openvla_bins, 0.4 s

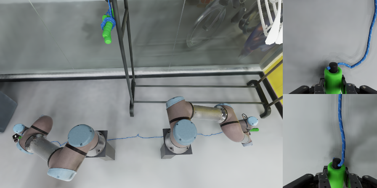R 1036 365 1481, 35 46 82, -4 -87 50, 32. L -1115 428 1467, -33 47 81, 3 87 -49, 31. Camera 1506, -1 -50 -87

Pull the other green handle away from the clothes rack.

127 129 130 128 128 128 0 129 129 131 128 128 128 0
